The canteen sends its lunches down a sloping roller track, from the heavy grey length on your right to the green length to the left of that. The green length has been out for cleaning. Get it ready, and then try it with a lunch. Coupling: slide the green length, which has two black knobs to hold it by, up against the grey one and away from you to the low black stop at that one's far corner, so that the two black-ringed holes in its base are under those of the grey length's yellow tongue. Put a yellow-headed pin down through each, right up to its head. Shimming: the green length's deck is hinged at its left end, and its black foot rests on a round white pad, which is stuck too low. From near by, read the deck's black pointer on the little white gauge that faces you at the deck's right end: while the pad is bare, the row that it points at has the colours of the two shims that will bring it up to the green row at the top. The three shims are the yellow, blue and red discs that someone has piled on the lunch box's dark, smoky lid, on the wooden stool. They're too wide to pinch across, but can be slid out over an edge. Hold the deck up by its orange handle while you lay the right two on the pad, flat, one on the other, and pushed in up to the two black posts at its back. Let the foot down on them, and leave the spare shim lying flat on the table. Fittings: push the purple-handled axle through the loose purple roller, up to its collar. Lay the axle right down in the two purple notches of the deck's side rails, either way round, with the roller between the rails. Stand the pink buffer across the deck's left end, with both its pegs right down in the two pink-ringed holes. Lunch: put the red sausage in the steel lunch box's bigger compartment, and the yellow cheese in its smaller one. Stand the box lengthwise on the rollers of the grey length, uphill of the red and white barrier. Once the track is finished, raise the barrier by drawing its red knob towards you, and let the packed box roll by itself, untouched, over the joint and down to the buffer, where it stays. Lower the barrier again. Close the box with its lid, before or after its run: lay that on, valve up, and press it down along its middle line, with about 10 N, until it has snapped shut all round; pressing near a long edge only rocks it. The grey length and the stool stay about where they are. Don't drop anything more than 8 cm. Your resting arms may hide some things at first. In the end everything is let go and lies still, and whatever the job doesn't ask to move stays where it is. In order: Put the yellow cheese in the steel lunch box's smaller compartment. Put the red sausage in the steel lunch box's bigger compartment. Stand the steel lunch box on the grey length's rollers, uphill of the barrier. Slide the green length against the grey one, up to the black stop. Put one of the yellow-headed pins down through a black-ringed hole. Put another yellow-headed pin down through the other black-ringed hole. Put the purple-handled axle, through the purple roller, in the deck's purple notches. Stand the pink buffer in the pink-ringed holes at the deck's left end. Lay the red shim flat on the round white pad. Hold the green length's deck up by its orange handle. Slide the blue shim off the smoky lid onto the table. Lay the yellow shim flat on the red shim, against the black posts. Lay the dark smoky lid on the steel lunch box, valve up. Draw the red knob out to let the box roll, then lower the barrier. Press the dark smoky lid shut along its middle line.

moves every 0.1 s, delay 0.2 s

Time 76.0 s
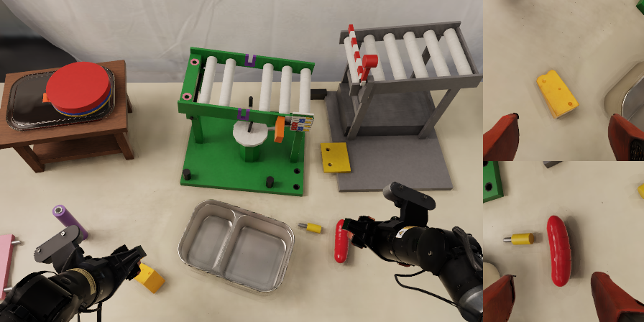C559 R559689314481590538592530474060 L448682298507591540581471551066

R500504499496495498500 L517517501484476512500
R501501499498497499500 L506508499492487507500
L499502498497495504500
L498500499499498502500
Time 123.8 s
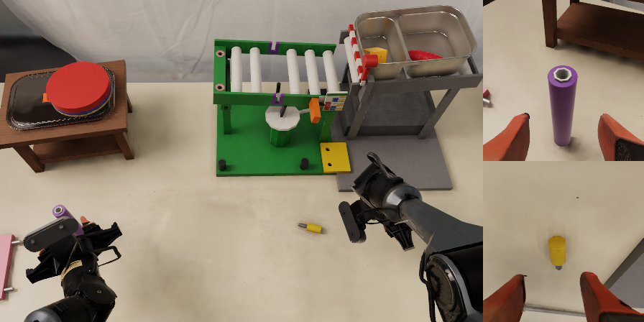C559 R583701330546588509480500598044 L419684318454549574585501553051

hold
hold
hold
hold
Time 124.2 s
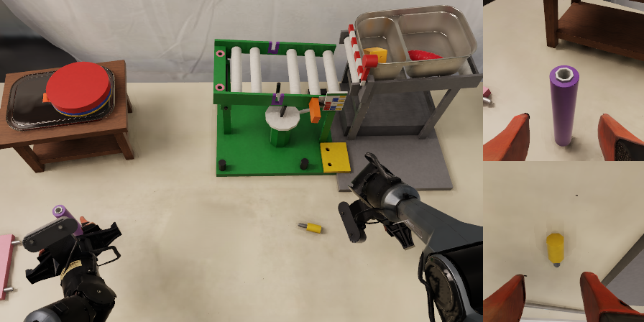C559 R583701331547588510479501598044 L419684318453549573585501553051

R506510501500500500490
R510519503500499500490
R511521503500499500495
R510521503
R509518502
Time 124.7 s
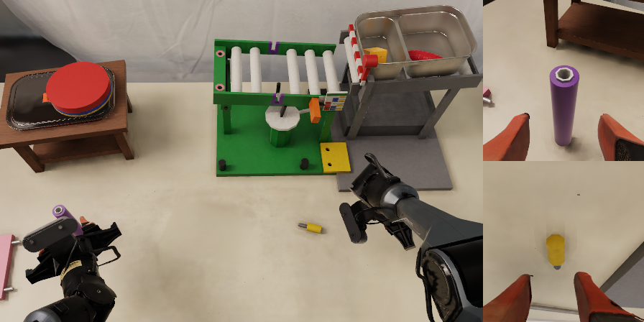C559 R585703331548587509479501598035 L419684318453549573585501553051

R508516501
R507515501
R505512500
R505510500501499502495
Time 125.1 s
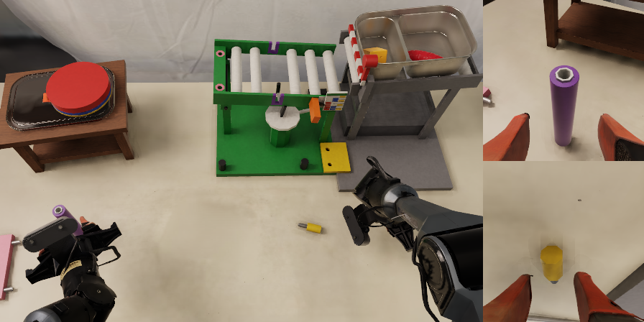C559 R588708332549587509479501598035 L419684318453549573585501553051

R505510500501499502495
R505511500
R504511500
R503509499
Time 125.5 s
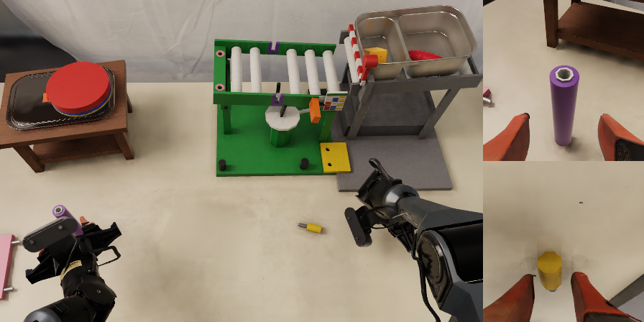C559 R589711333548587510478501598030 L419684318453549573585501553051

R502506498500500501488
R501504498500500501488
R501504498500500501494
R501504498
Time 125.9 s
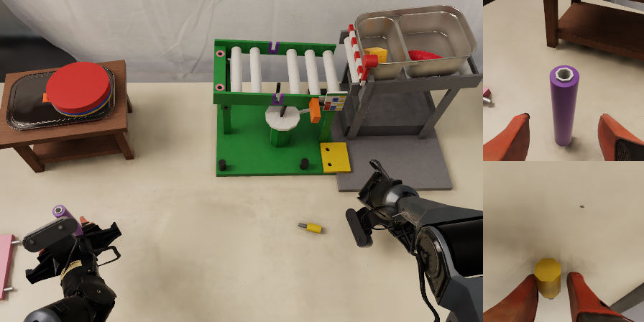C559 R590713333548587511478500597022 L419684318453549573585501553051

R500503498
R500503498
R500502499500500501481
R500501500500500501481
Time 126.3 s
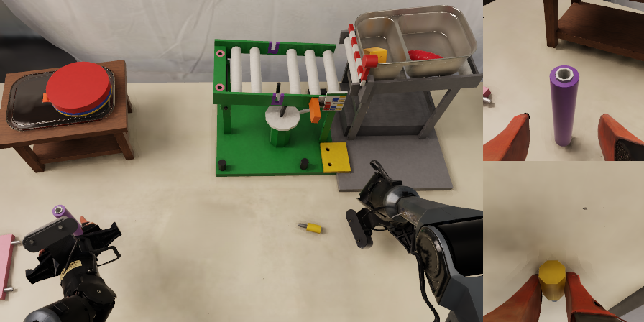C559 R590713333548587511478501597019 L419684318453549573585501553051

R500500500500500500485
R500500500500500500485
R500500500500500501485
hold
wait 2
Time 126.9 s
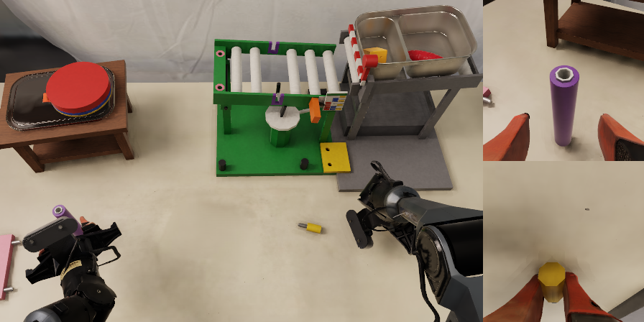C559 R590713333548587510478500598016 L419684318453549573585501553051

hold
hold
R497479502502501501490
R495459504503503502490
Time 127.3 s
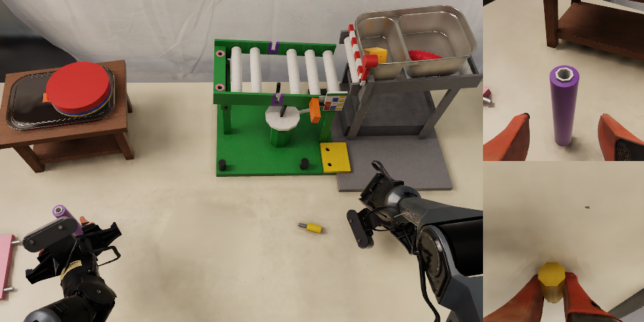C559 R591713333547587511478500597016 L419684318453549573585501553051

R489454512516510510490
R486458518527518518490
R479467529534522525490
R472473538537523529490
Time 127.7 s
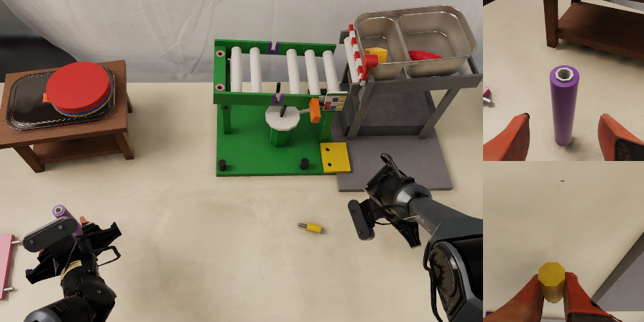C559 R588704335542589516483490598016 L419684318453549573585501553051

R469479539535524532490
R470483537533526535490
R470485539530527538490
R468485542529527541490
